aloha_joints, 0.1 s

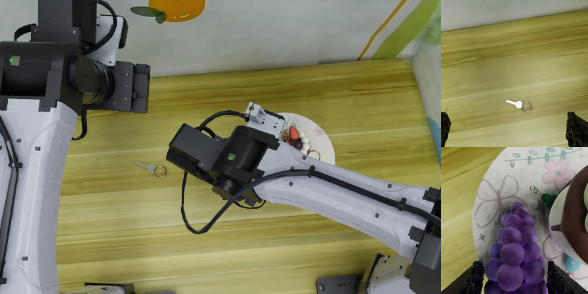R joints 56 95 73 -65 30 82, 238 -25 121, 44 -24 -87, -47 -88 0, 49. L joints -7 84 94 -75 2 2, 324 188 259, 42 -9 -90, -17 -98 1, 87. Camera -10 52 834, 36 -3 -93, -8 -100 0
[-0.119, 1.459, 1.643, -1.305, 0.036, 0.038, 0.92, 0.981, 1.650, 1.272, -1.130, 0.521, 1.438, 0.52]

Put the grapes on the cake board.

[-0.119, 1.459, 1.643, -1.305, 0.036, 0.038, 0.94, 0.989, 1.643, 1.323, -1.193, 0.523, 1.447, 0.51]
